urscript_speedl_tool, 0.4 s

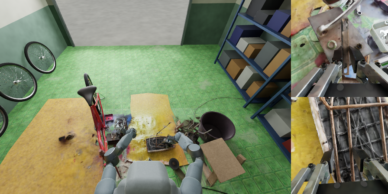R 208 1489 573, -44 90 4, 9 0 100, 38. L -351 1420 670, -64 73 24, 34 0 94, 14. Camera 1548, -1 74 67, 100 1 0

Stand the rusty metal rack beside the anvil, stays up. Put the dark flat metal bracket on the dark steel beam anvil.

speedl(in_tool([0.000, 0.000, 0.000, 0.00, 0.00, 0.00]), a=5) # right
rq_move(255) # right
speedl(in_tool([-0.009, 0.004, 0.018, -0.01, 0.00, 0.00]), a=5) # left
rq_move(255) # left
